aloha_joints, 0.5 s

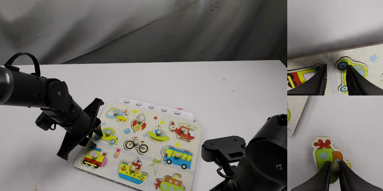R joints 38 76 -28 -4 44 32, 142 -193 54, 4 0 -100, 17 -99 1, 11. L joints -19 109 -57 -14 27 -76, 324 113 33, 21 -22 -95, 85 -45 29, 25. Camera 6 -37 477, 74 3 -67, 1 -100 -3
[-0.333, 1.911, -0.992, -0.251, 0.473, -1.321, 0.25, 0.663, 1.327, -0.487, -0.076, 0.775, 0.552, 0.11]

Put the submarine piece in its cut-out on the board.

[-0.333, 1.911, -0.992, -0.251, 0.473, -1.321, 0.26, 0.777, 1.505, -0.700, -0.172, 0.798, 0.299, 0.00]
